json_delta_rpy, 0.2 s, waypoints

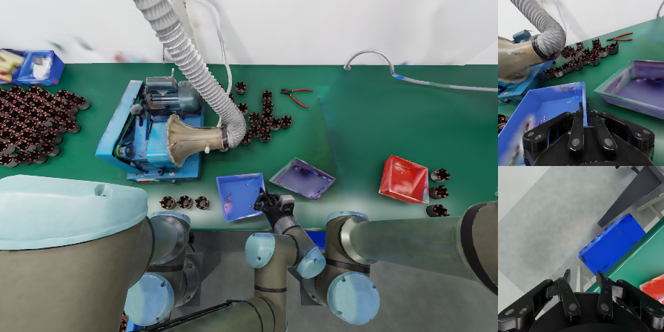R 41 -721 111, 1 0 -100, 72 70 1, 58. L 295 -50 56, 71 31 -63, 13 -94 -31, 7. Camera 150 6 788, 32 0 -95, 0 -100 0

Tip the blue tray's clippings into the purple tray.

{"right": {"position": {"x": 0.1, "y": 0.0, "z": -0.2}, "rotation": {"roll": 0.0, "pitch": 0.0, "yaw": 0.1}, "grip": 0.66}, "left": {"position": {"x": 0.2, "y": -1.6, "z": 60.2}, "rotation": {"roll": -3.3, "pitch": 0.9, "yaw": 3.8}, "grip": 0.00}}
